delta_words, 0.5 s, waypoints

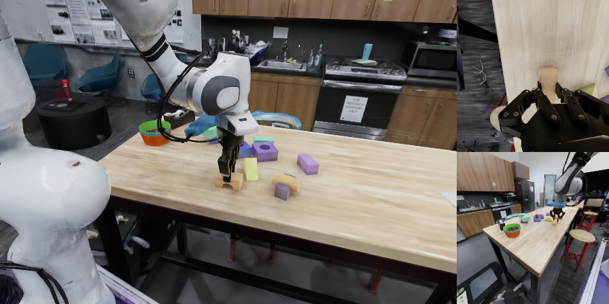R 10 440 637, -1 100 -1, 30 1 95, 34. Camera 478, 1 49 87, 100 -2 0

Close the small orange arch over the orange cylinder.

R up 15 near 1 tipright 1 close 34
